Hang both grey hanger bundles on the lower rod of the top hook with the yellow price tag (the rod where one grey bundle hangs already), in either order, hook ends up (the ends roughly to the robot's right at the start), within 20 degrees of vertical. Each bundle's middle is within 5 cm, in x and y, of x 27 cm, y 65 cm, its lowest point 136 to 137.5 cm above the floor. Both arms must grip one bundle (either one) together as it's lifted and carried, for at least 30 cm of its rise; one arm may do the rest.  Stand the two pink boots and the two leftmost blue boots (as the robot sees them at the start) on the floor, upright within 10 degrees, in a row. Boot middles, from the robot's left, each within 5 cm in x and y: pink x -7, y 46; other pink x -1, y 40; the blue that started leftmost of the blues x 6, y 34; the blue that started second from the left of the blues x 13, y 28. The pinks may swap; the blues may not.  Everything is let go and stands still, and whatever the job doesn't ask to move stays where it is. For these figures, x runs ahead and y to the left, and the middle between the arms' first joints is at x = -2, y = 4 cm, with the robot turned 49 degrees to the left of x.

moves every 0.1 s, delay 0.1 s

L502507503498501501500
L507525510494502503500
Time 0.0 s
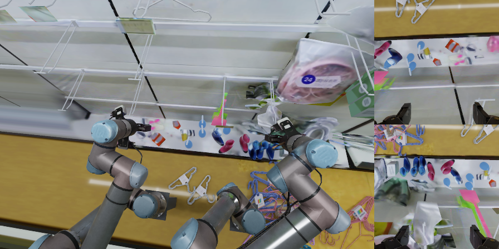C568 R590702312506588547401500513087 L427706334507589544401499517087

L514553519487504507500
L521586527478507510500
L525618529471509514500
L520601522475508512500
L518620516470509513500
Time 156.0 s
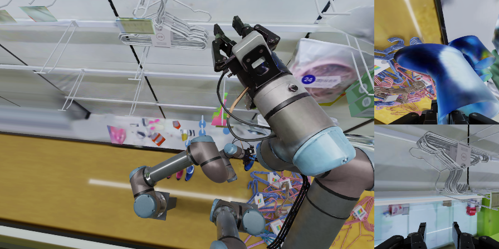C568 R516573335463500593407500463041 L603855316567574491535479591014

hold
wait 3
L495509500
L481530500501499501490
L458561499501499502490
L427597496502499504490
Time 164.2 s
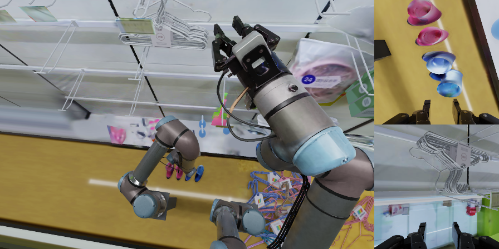C568 R516573335463500593407500463041 L481876318510596475548517586034

L495484505499501504500
L498492503
L500496502
L500498502
L501499502
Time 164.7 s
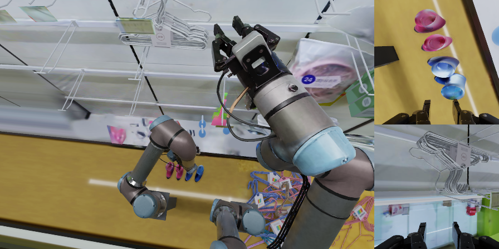C568 R516573335463500593407500463041 L479871319505596473548521585034

hold
hold
hold
hold
hold
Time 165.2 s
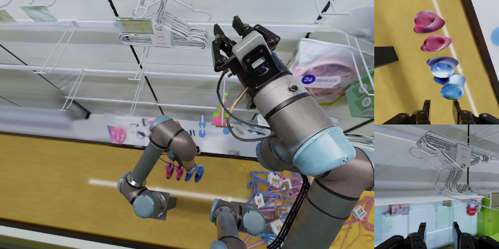C568 R516573335463500593407500463041 L479871320505596474548521585034

hold
hold
hold
hold
hold
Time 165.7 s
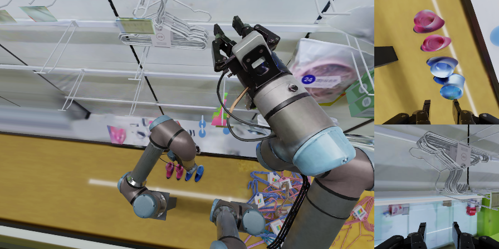C568 R516573335463500593407500463041 L479871320505596474548520585034

hold
hold
hold
hold
hold
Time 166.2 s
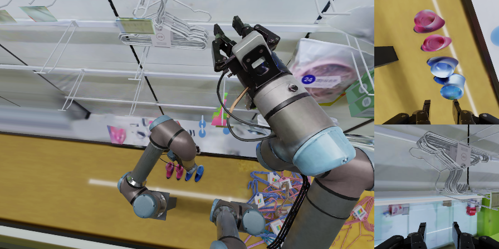C568 R516573335463500593407500463041 L479871320505596474548520585034

done
